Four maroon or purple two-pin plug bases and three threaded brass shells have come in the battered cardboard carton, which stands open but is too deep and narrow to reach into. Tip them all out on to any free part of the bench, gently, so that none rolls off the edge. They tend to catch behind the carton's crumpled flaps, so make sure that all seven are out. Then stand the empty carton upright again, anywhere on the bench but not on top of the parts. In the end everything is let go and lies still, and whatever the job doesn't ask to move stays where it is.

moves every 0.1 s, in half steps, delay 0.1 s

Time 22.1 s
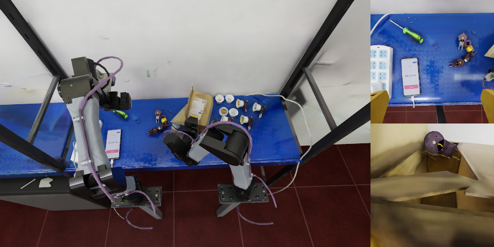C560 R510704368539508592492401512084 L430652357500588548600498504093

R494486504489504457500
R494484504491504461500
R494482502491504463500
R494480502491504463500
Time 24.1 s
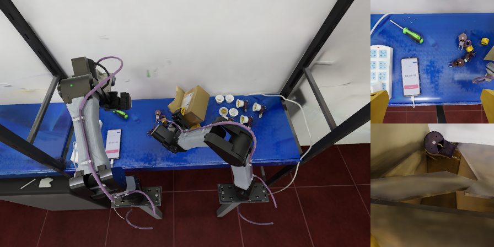C560 R504693372543512590433437540084 L430652357500588548600498504093

R510434493466498454500
R513430487475498468500
R515428481485498483500
R518434471505500514500
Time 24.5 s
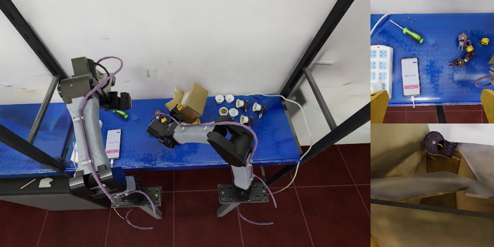C560 R503687372544517588425454547084 L430652357500588548600498504093

R517438467523502540500
R515448461535504560500
R517462457539504567500
R519474458542506573500
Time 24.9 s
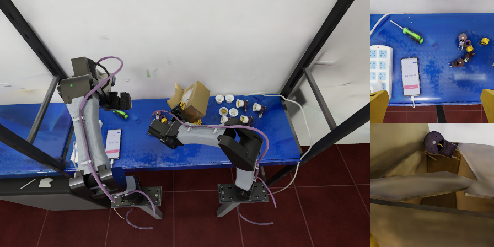C560 R504681368541519589435437543084 L430652357500588548600498504093

R519478460544506577500
R519478464548508583500
R521478464551508586500
R522478468548508583500
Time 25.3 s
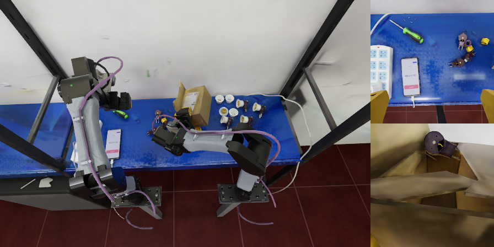C560 R507683362536519591462413533084 L430652357500588548600498504093

R522478470548508577500
R516474479541508563500
R513472485534508548500
R509470489527506532500
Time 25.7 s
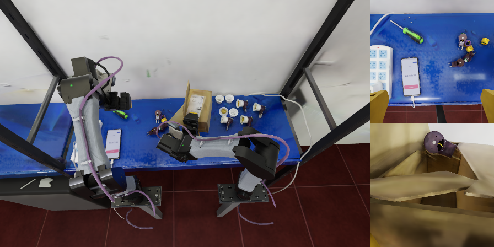C560 R509684358533517593494402520084 L430652357500588548600498504093

R509470491521506518500
R510470493517504511500
R510470493514504505500
R510470493512504503500
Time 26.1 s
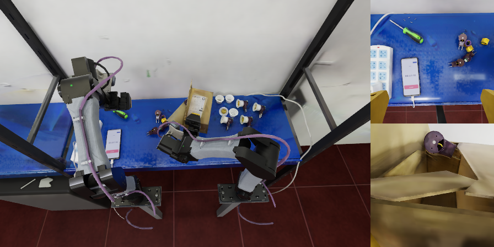C560 R509684358533516593504401515084 L430652357500588548600498504093

R510470493512504501500
R510470493512502499500
R508470495512502497500
R510470493512502495500
